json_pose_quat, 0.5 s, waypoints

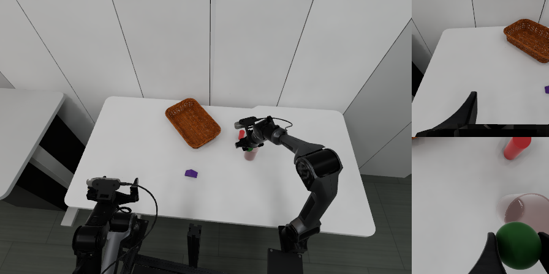R 355 -158 136, 23 6 -97, 31 -95 2, 41. L 108 304 300, 89 1 -47, -1 -100 -5, 100. Camera -179 -1 1012, 55 3 -83, 4 -100 -2
{"right": {"position": [0.355, -0.158, 0.136], "rotation": [0.011, -0.981, -0.156, -0.119], "gripper": 0.041}, "left": {"position": [0.108, 0.304, 0.300], "rotation": [0.018, -0.856, 0.017, -0.517], "gripper": 0.100}}

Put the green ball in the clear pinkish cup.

{"right": {"position": [0.372, -0.174, 0.148], "rotation": [0.018, -0.979, -0.156, -0.129], "gripper": 0.030}}
